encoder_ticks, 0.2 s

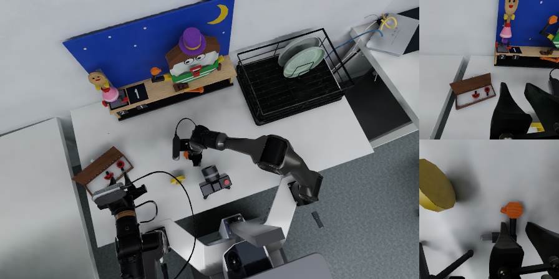R joints 50 124 -90 3 51 -26, 282 61 24, 4 14 -99, 96 -27 0, 35. L joints -7 28 -32 16 36 -18, 214 306 265, 89 5 -45, 5 -100 -1, 35. Camera 23 72 1080, 26 -8 -96, -32 -95 0
2616,3456,1029,2082,2631,1756,35,1963,2366,1688,2231,2460,1846,35

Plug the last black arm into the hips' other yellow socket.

2617,3465,1040,2084,2615,1755,36,1963,2366,1688,2231,2460,1846,35
